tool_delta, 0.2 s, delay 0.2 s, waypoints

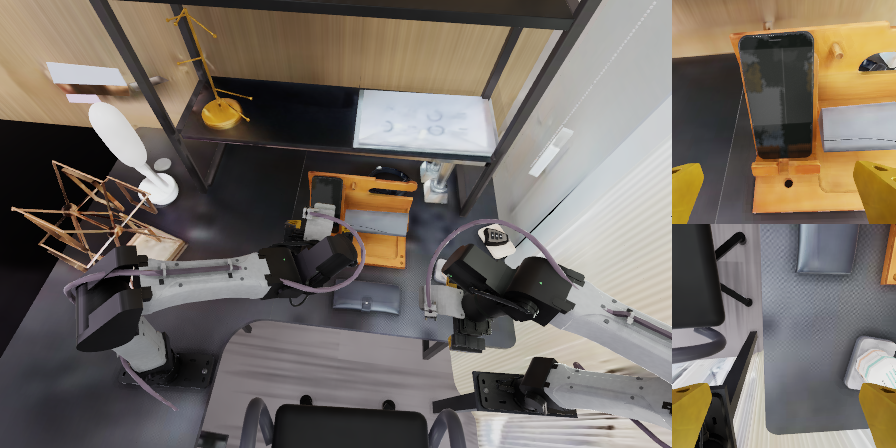R 241 691 197, -17 98 11, 10 -10 99, 93. L -34 672 390, 8 46 88, 99 6 -12, 94. Camera 842, 0 86 51, 100 0 0

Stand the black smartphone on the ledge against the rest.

R500501501500499500501 L515498492499502494501
